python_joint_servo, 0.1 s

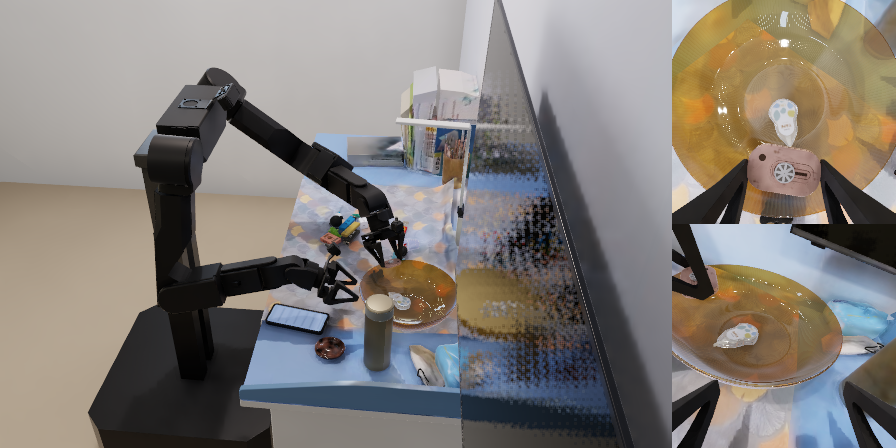R joints 3 11 4 -106 4 3 32, 449 -230 101, 94 1 -33, 10 -96 27, 99. L joints 52 -1 -59 65 44 -1 -60, 544 -119 122, 36 -46 -81, -80 -61 0, 54. Camera 534 -1550 1217, -8 82 -56, 100 10 0
right.servo_j([0.052, 0.188, 0.061, -1.847, 0.078, 0.051, 0.556])
right.gripper.move(0.099)
left.servo_j([0.912, -0.020, -1.034, 1.143, 0.764, -0.025, -1.052])
left.gripper.move(0.054)

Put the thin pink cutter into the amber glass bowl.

left.servo_j([0.926, 0.051, -1.052, 0.992, 0.745, -0.030, -0.976])
left.gripper.move(0.013)
